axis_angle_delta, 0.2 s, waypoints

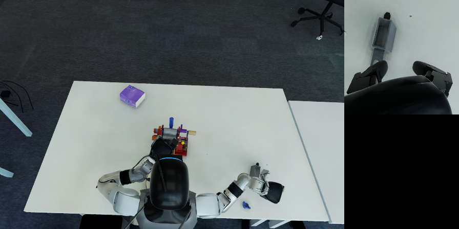R 141 -469 55, 47 -16 -87, -15 -98 10, 43, tips -16 57 131, -17 109 128, -50 43 60. L 280 5 173, 70 -22 -68, 32 -76 57, 17, tips 5 70 123, 8 94 129, 45 40 55. Camera -152 3 1053, 56 -1 -83, 2 -100 3

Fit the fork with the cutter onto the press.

right position: 0.0 0.0 0.0; rotation: 0.86 -0.51 0.03 0.1; gripper: 4.9; thumb: 0.0 0.0 0.0; index: 0.0 0.0 0.0; middle: 0.0 0.0 0.0
left position: -0.1 0.1 -0.2; rotation: 0.09 -0.98 0.19 3.1; gripper: 4.0; thumb: 0.1 -0.4 0.1; index: 0.1 0.3 0.1; middle: 0.0 0.0 0.0
